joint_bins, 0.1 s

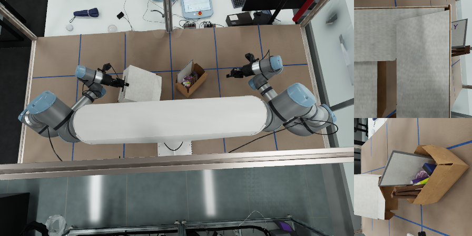R joints 68 -95 110 -6 153 101, 372 -388 357, 6 76 -64, -5 -64 -77, 0. L joints -55 -98 -96 -186 -150 -97, 372 313 282, -13 -80 -59, -15 -57 81, 63. Camera -189 -24 1645, 22 0 -98, -6 -100 -1

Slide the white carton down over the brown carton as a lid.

128 128 128 128 128 128 0 126 126 118 164 127 149 65
